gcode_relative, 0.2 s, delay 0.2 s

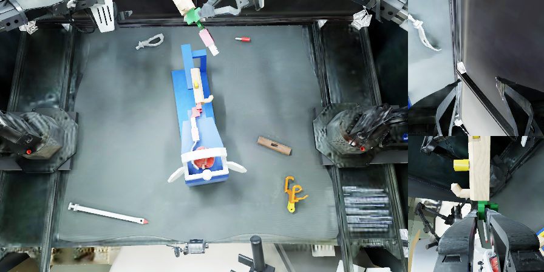R 148 -26 395, -15 94 -31, 58 -17 -80, 8. L 353 188 195, 58 -30 -76, 81 13 57, 44. Camera -198 -18 812, 25 -1 -97, -2 -100 1

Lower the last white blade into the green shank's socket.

T1 G91 G1 X0.6 Y0.1 Z0.1 A0.0 B0.0 C0.0 S0.0
T2 G91 G1 X-5.1 Y0.8 Z-28.9 A-0.1 B12.3 C6.5 S44.5
